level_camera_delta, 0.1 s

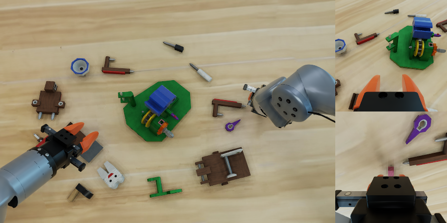R 234 725 256, 14 93 34, -92 0 38, 30. L -175 619 150, 42 66 63, 84 0 -55, 31. Camera 756, 0 95 30, 100 0 0

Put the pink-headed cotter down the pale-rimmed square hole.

R501505500500500500501 L500500500500500500501
